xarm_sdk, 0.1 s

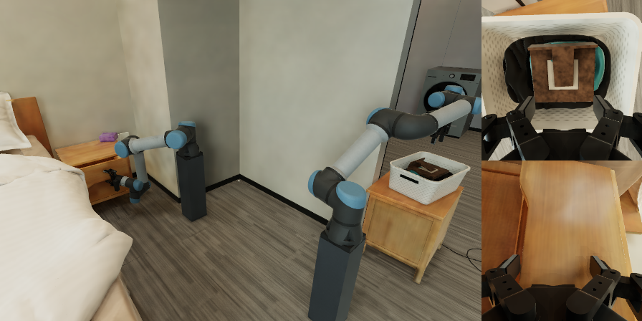R 462 -1064 331, 52 -85 13, 1 16 99, 85. L -835 666 768, 0 -1 -100, -98 22 -1, 72. Camera 977 1015 1338, -61 -67 -42, -74 67 0
right.set_servo_cartesian([462.2, -1064.4, 331.5, 82.5, 5.4, 30.8])
right.set_gripper_position(848)
left.set_servo_cartesian([-835.2, 665.9, 768.3, -179.7, -0.3, -102.5])
left.set_gripper_position(721)

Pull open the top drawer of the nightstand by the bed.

right.set_servo_cartesian([464.6, -1044.9, 339.3, 81.5, 5.3, 30.8])
right.set_gripper_position(849)
left.set_servo_cartesian([-835.2, 665.8, 768.5, -179.7, -0.3, -102.4])
left.set_gripper_position(722)
